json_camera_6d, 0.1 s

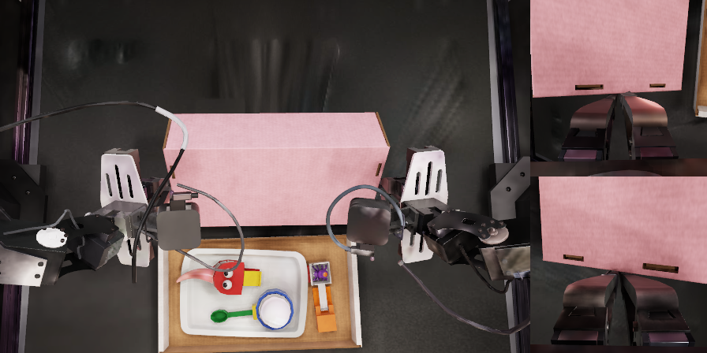R 175 9 612, -28 -29 91, -4 -95 -32, 0. L -145 11 602, 28 -31 91, 3 95 31, 0. Camera 717, 0 -12 -99
{"right": {"position": [0.175, 0.009, 0.612], "rotation": [-0.959, 0.123, -0.255, -0.038, -0.948, -0.315], "gripper": 0.000}, "left": {"position": [-0.145, 0.011, 0.602], "rotation": [0.959, 0.058, -0.276, 0.032, 0.949, 0.312], "gripper": 0.000}}

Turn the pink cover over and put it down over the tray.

{"right": {"position": [0.160, 0.001, 0.602], "rotation": [-0.939, 0.088, -0.333, -0.022, -0.980, -0.198], "gripper": 0.000}, "left": {"position": [-0.135, 0.008, 0.598], "rotation": [0.946, 0.043, -0.322, 0.021, 0.981, 0.194], "gripper": 0.000}}
